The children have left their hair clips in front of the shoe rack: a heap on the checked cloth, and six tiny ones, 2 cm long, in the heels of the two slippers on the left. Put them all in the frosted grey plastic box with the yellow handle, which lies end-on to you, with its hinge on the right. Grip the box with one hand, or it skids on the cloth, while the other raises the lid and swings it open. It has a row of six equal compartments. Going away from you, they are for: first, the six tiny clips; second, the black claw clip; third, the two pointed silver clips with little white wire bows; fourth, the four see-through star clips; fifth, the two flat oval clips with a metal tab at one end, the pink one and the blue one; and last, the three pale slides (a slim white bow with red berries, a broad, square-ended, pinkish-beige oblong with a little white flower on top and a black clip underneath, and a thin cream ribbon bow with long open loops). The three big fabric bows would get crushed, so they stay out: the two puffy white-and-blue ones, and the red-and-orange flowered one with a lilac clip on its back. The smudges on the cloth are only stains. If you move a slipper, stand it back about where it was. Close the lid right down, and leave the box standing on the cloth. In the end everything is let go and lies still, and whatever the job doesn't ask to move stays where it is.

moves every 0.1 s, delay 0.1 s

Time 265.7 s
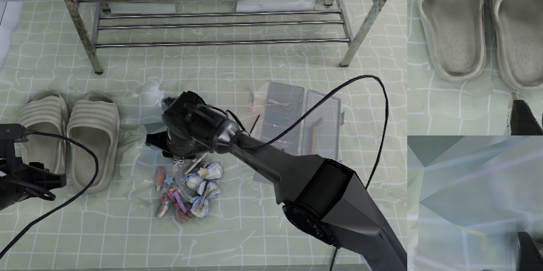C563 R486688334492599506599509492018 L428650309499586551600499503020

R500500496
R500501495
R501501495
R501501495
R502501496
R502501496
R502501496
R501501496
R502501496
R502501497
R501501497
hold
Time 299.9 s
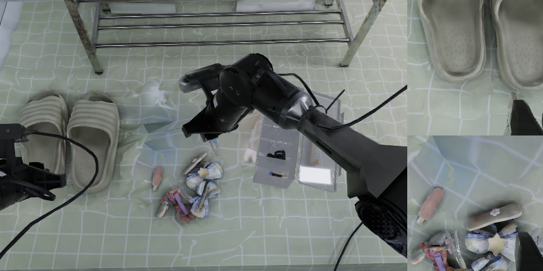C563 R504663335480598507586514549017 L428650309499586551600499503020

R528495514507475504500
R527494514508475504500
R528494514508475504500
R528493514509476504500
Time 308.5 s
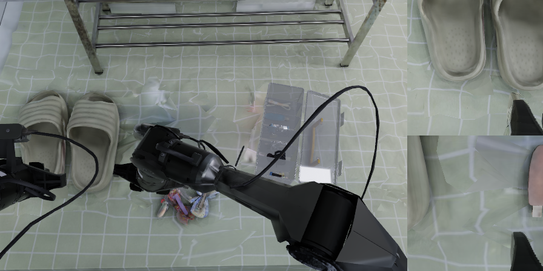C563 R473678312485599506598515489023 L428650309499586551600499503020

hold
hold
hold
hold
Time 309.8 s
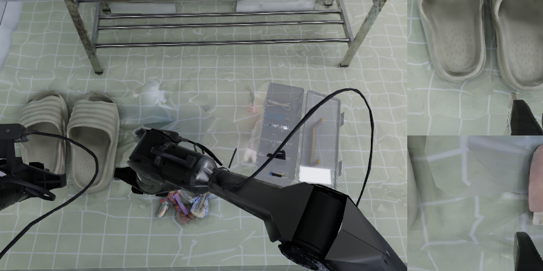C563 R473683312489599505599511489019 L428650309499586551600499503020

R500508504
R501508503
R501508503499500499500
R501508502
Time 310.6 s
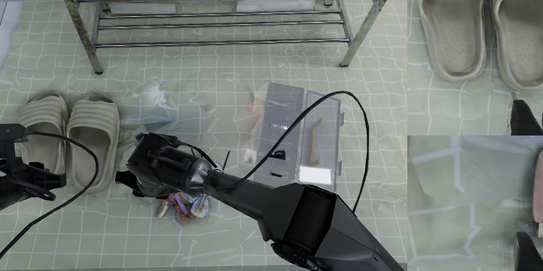C563 R473688311492600504599509488019 L428650309499586551600499503020

R501504502
R501504503
R501504503
R501504502
R501503503
R501502503
R501501502
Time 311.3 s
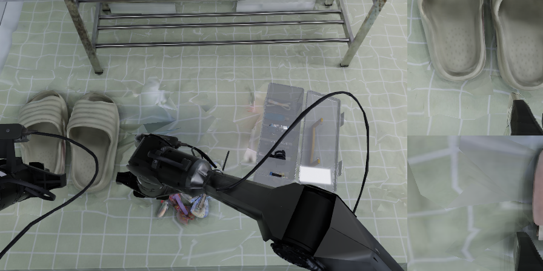C563 R473688312492600504599509488019 L428650309499586551600499503020

hold
R501501501500500500495
R500500500500500500495
R500500500500500500493
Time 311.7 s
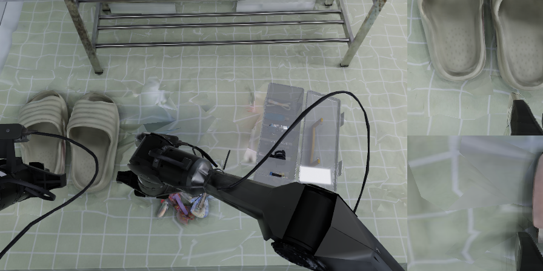C563 R474689312491600504599509489016 L428650309499586551600499503020

R500500500500500500494
R500500499500500500495
R499500499500500500495
R499500499500500500495
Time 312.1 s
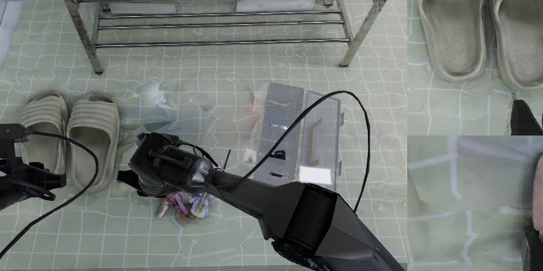C563 R474689312491600504599509488007 L428650309499586551600499503020

R499500499500500500495
R500500499500500500495
R500492499500500500495
R500483499500500501506
R501470501502499503500
R501457503503498505500
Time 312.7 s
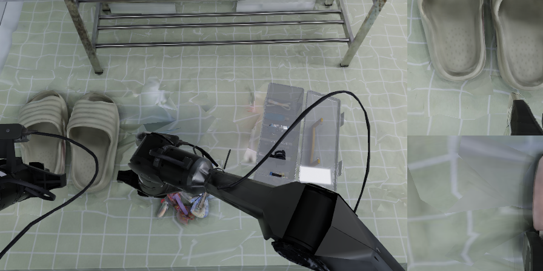C563 R474688312491600504599509488006 L428650309499586551600499503020

R510454508504493505500
R520458513505489502500
R530468518505486499500
R534474520504483498500
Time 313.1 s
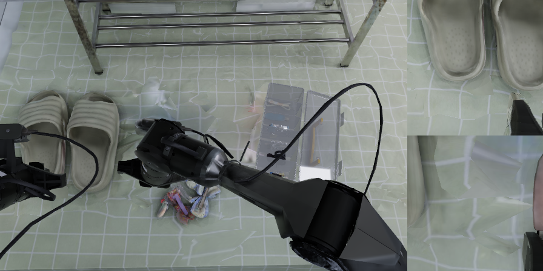C563 R476676315486599507599514497006 L428650309499586551600499503020

R536478521504482497500
R537480520504481496500
R537482521504480496500
R537484521504479496500
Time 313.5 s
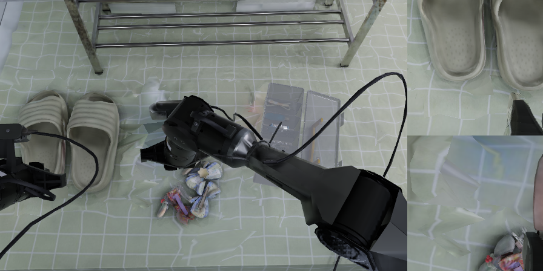C563 R488671322488599509598510517006 L428650309499586551600499503020

R536488522504479496500
R536491523504480495500
R536493523503480495500
R536493523503479496500
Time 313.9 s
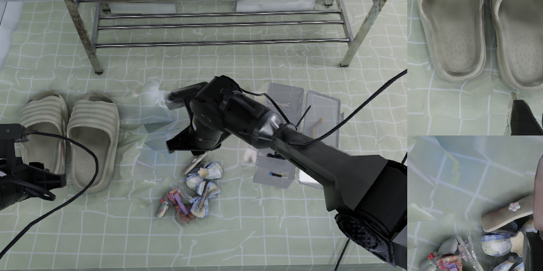C563 R499669330491599509592505539006 L428650309499586551600499503020

R537494522503479496500
R537494521503479496500
R537494521503479496500
R537493520503479496500
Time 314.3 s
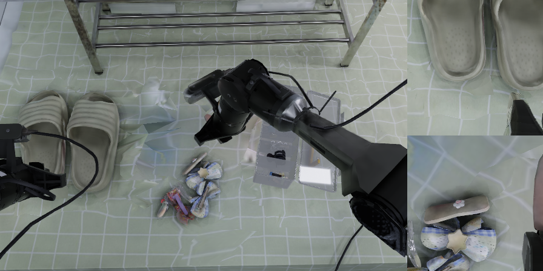C563 R512670337494599509581500559006 L428650309499586551600499503020

R537493519503478496500
R538493518503478496500
R538494517502478496500
R539494516502479496500
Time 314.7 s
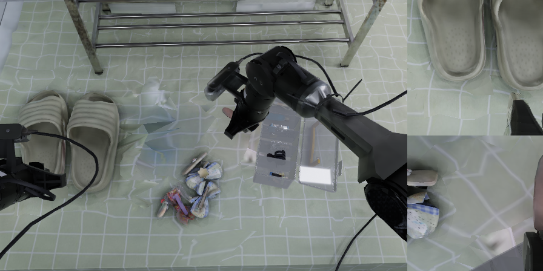C563 R524670344496599510564495577006 L428650309499586551600499503020

R539495516502479497500
R539495515502479497500
R536495514502480497500
R531495513502483498500
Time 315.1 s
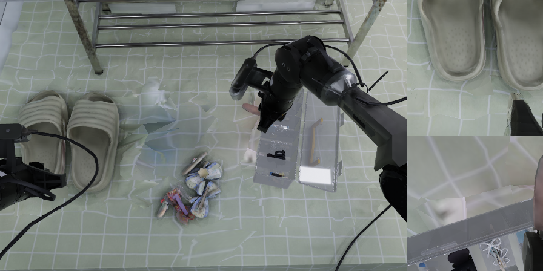C563 R537670350497599510545493589006 L428650309499586551600499503020

R525495511502486499500
R515494507501491500500
R511494505501493500500
R510495505501494500500
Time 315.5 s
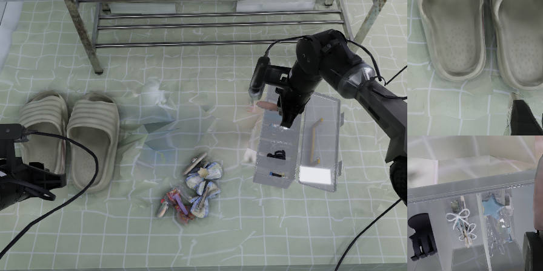C563 R545671353497599510531491595006 L428650309499586551600499503020

R510495505501494500500
R510495505501495500500
R508495505501496500500
R508495505501496500500
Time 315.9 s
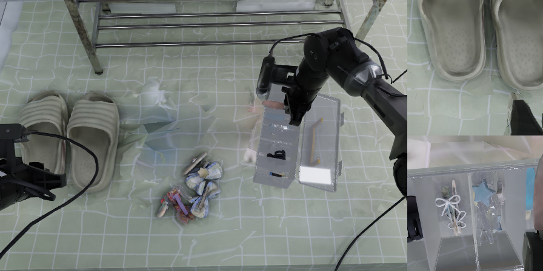C563 R548671355497599510525491596006 L428650309499586551600499503020

R507496505501496500500
R507496505501496500500
R504496504
R502496503
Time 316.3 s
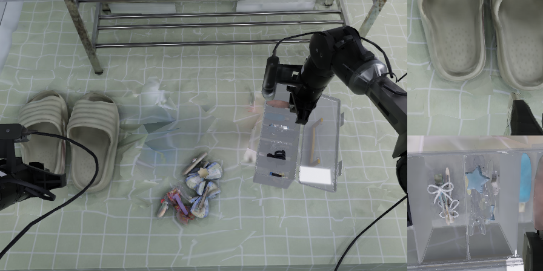C563 R551671356498599511521490597006 L428650309499586551600499503020

R500496502
R499496502
R499496502
R499496502
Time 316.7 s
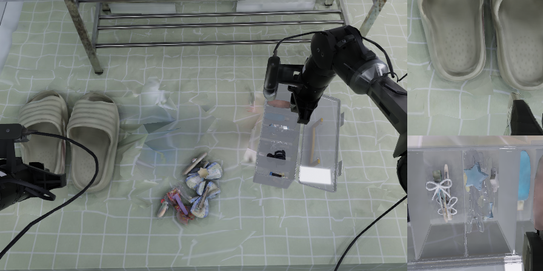C563 R551671356498599511520490597006 L428650309499586551600499503020

R500497501
R500498501
hold
hold
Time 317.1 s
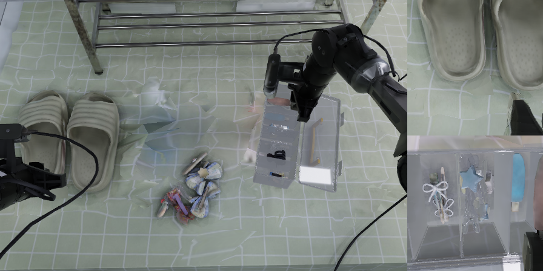C563 R551670357497599512520489597006 L428650309499586551600499503020

hold
hold
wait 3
R503507499497501499500
R505515498495501499500
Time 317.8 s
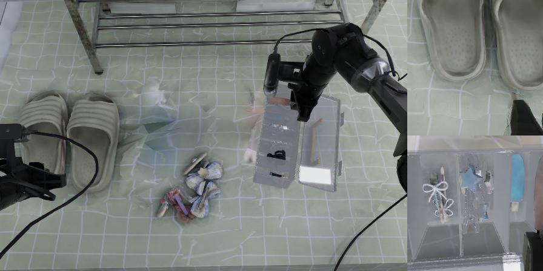C563 R551670357497599512520489597006 L428650309499586551600499503020

R505521499494501498500
R503524500494501498500
R501517501496501499500
R500510500
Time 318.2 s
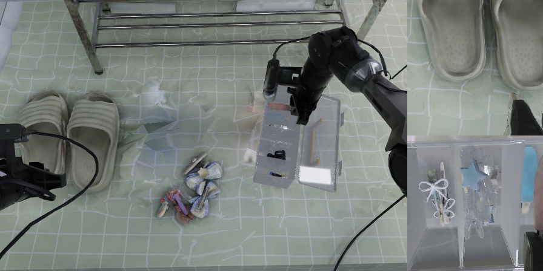C563 R552676356499600505521495598006 L428650309499586551600499503020

R501504500
hold
R501501500500500499514
R501501500500500499506
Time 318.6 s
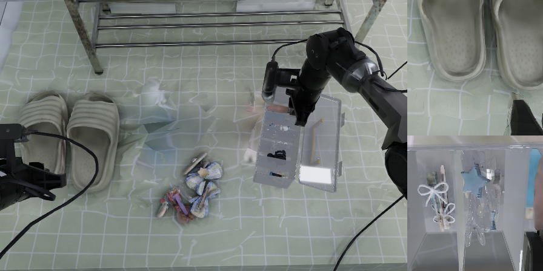C563 R552678356499600504521496598008 L428650309499586551600499503020

hold
hold
hold
hold
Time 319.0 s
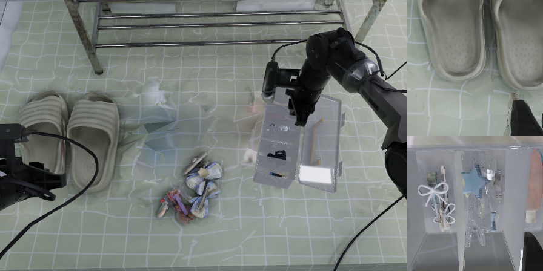C563 R552678356499600504521496598013 L428650309499586551600499503020

hold
R500487499502500501500
R500472498505500502500
R488471494505508502500
R475475490503516503500
R465485485501522504500
R459492482499524504500
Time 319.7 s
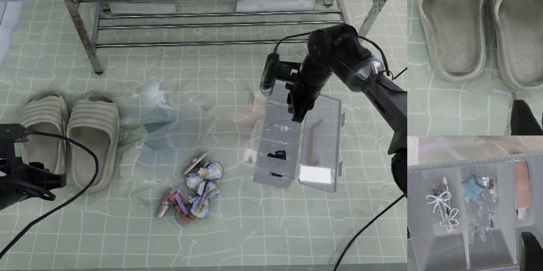C563 R548672355498600508532493595013 L428650309499586551600499503020

R458493481499525504500
R459493481499525504500
R460493480499525504504
R460493479499525504500
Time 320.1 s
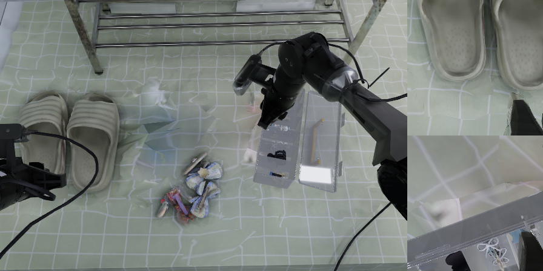C563 R535671349497600507556496583013 L428650309499586551600499503020

R460492479500526504500
R460492478500526505500
R461492477500526505500
R462492476499525505500
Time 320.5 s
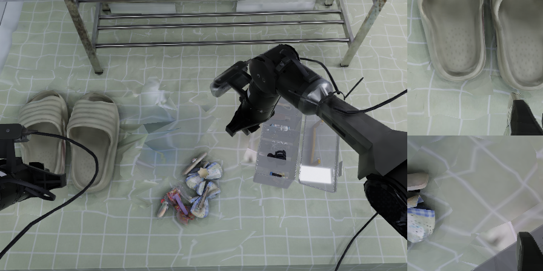C563 R523671342497600506577499563015 L428650309499586551600499503020

R463492475499525505500
R463491475500525505500
R464492473499526505506
R464492472499526506506
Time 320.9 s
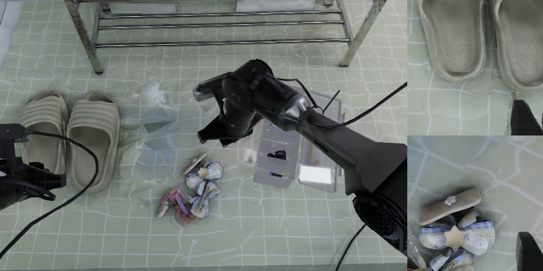C563 R512670334496600505592502539017 L428650309499586551600499503020

R465492471499525506500
R465492471499525506500
R466492470499525506500
R466492470499525506500
